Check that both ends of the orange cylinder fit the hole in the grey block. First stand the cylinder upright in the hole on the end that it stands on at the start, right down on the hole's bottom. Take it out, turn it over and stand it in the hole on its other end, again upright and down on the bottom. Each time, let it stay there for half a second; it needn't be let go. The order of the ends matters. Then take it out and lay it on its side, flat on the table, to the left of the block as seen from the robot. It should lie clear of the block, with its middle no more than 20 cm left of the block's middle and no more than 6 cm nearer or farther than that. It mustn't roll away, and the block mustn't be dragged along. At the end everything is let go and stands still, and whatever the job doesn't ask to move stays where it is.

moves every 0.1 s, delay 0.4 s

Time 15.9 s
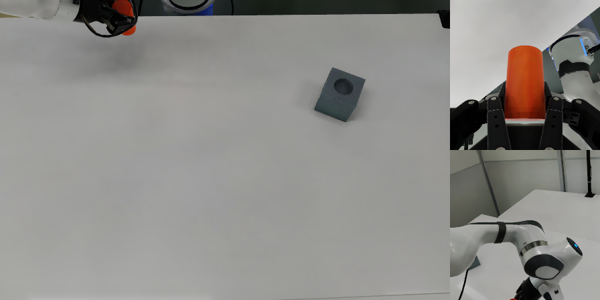C566 R449682422554569548441490580046e463587484

R546492491499508499490
R547492490499508499490
R552492489499509499490
R544493491499508499490
R545493491499508499490
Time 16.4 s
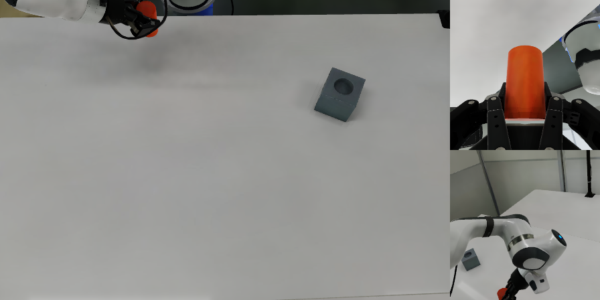C566 R463680419555570546446488583046e467585487

R547492491499509499490
R552492489499509499490
R543493492499508499490
R544493492499508499490
R546493491500509498490
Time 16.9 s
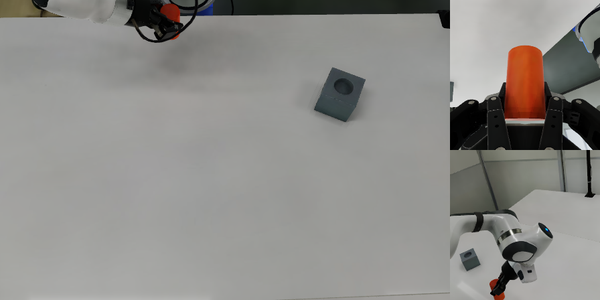C566 R478678415556570544450486586046e469584489

R551493489500509498490
R543494492500508498490
R544494491500508499490
R546493491500509499490
R550493489500509498490
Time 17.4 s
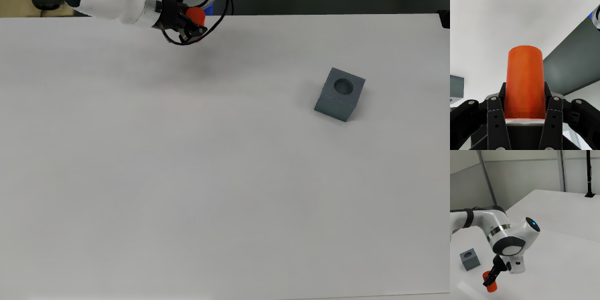C566 R493677412557570542455484588046e472583491

R542493492500508498490
R542494492501508498490
R544494490501509498490
R550494488501509498490
R542495490501508498490
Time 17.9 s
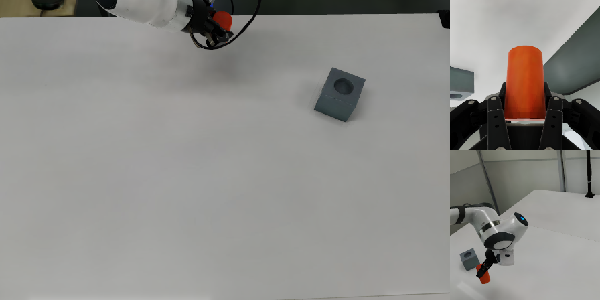C566 R508676408558571540459482590046e474583491

R543496490502508498490
R544497487502509498490
R549497485502509498490
R541498486502508498490
R542498485502507498490
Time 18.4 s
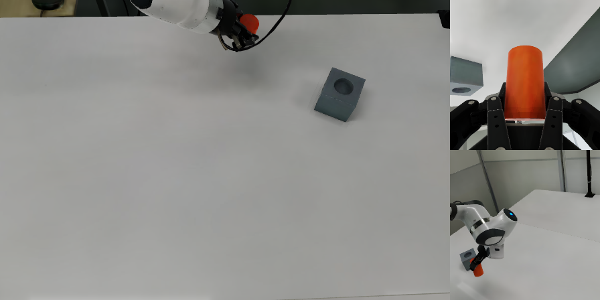C566 R522675406559572538465481592046e476583491

R545497482503508498490
R550497479503508498490
R542497482503507498490
R543498481503507498490
R545498480503508497490
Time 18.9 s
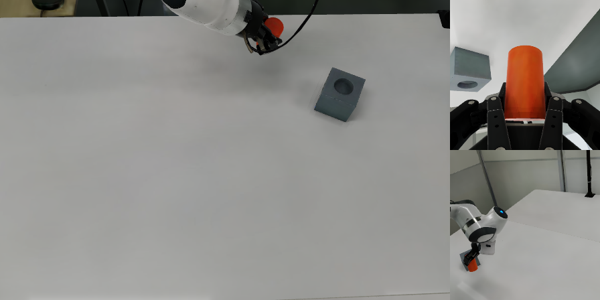C566 R538676403560572535471479593046e479584489

R550499478503509497490
R542498481503507497490
R544500481503507498490
R546500480503508498490
R551501478503508498490
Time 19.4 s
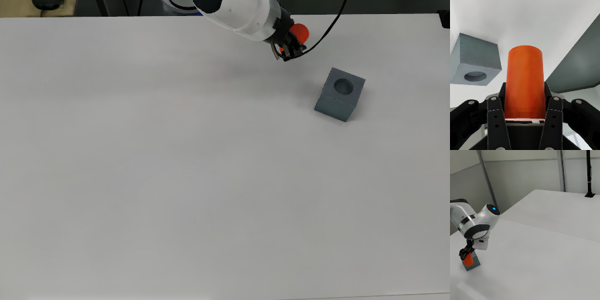C566 R551676399561572533476477594046e481585485

R543501481503507497490
R542504480504507497490
R540506479504508497490
R539507478504508498490
R537506480503507498490
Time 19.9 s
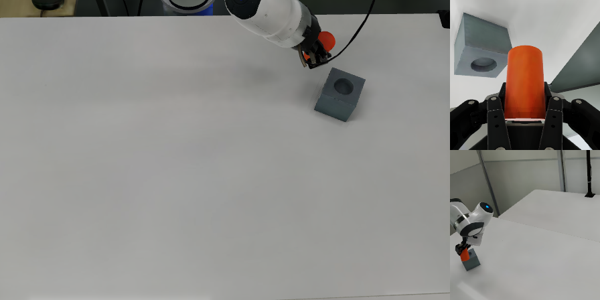C566 R566678395561573531481476595046e485588479

R532504482503506497490
R524505483503505497490
R517506484502505497490
R513507485502504497490
R512507487502504497490
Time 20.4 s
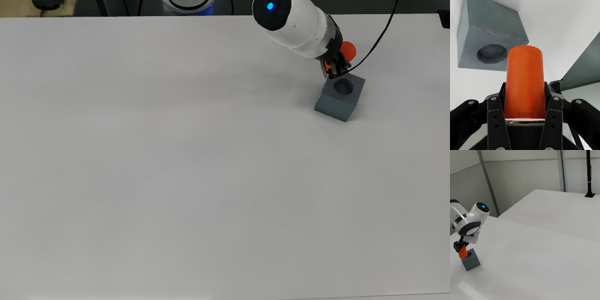C566 R577681391562573529486474596046e488591474

R512506488502504497490
R512506488502504497490
R512505489502504497490
R511503490502503497490
R510501491502503497490
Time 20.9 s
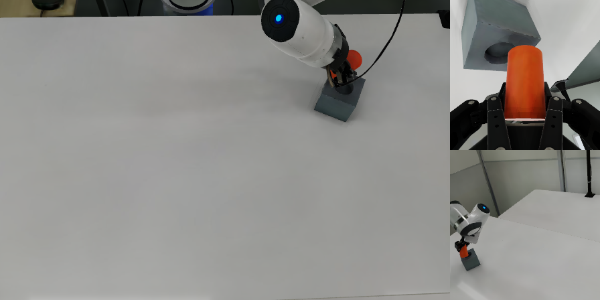C566 R579685388562573529487473595046e490593470

R509499492501503497490
R509498493501503497490
R508498494501503497490
R508498494501503497490
R507498495501503498490
